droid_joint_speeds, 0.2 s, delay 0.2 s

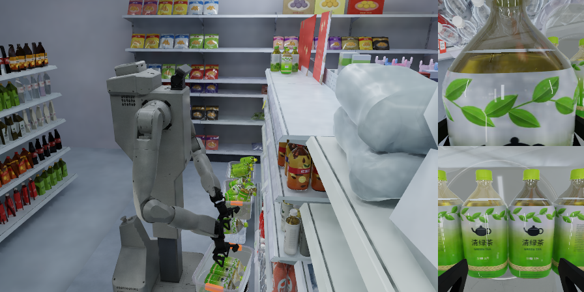R joints 1 -25 45 75 -75 -25 -45, 360 -149 -881, 22 -3 -98, -21 -98 -1, 85. L joints 11 36 -69 -90 72 18 -46, 370 99 -802, 43 -5 -90, -16 -99 -2, 87. Torso joints -239. Base. Camera 536 -1691 385, -12 93 -34, 99 13 0

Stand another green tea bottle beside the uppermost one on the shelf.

[-0.09, 0.19, 0.06, -0.16, 0.05, 0.06, 0.08, 0.04, -0.14, 0.18, 0.14, -0.06, -0.18, -0.14, 0.04, 0.24, 0.000, 0.000, 0.000, 0.00]
